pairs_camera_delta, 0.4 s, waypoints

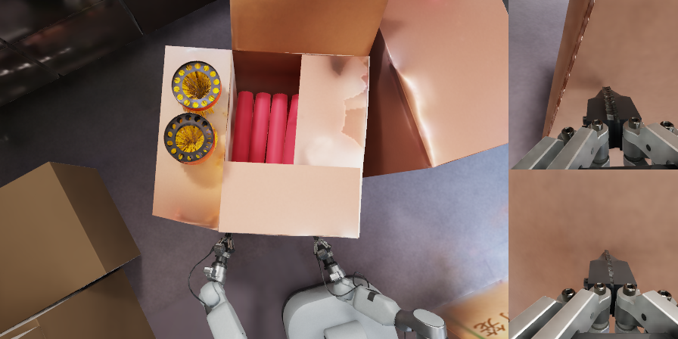R 287 295 1379, -38 -85 37, 83 -49 -28, 0. L -106 266 1297, 23 -80 56, 93 1 -37, 0. Camera 1794, 0 -8 -100

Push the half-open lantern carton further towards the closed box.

R: position x=-1 y=+6 z=+2 rotation rx=-0.1 ry=+0.2 rz=-0.1 | L: position x=-1 y=+6 z=+5 rotation rx=-0.8 ry=+0.2 rz=-0.1
